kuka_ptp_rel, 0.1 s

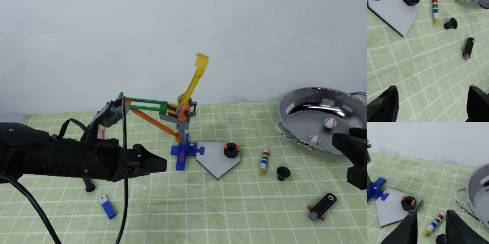R joints 24 35 -31 -16 26 17, 234 -218 277, 87 27 -42, 30 -96 0, 20. L joints -7 76 -42 -67 53 45, 259 96 190, 25 -76 -60, -33 -65 69, 53. Camera 13 14 547, 71 4 -70, 0 -100 -7

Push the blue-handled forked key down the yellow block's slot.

R: GRIP(20.5)
L: PTP_REL {A1 -0.66, A2 0.06, A3 0.11, A4 2.56, A5 -0.29, A6 1.55}
L: GRIP(48.0)
